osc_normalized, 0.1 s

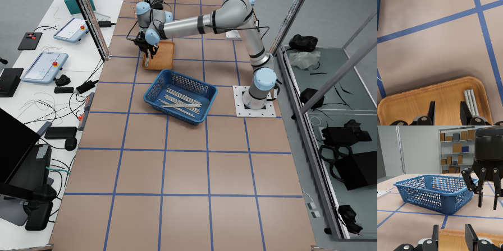R 616 -83 158, -21 97 -14, 98 21 -5, 35. L 684 109 118, 0 6 -100, 96 -30 -1, 33. Camera 459 1128 1024, -3 -48 -87, -100 0 4

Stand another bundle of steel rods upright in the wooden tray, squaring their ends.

[0.000, 0.000, 0.000, 0.000, 0.000, 0.000, 0.18, -0.075, 0.149, 0.021, -0.006, 0.008, -0.186, 0.25]
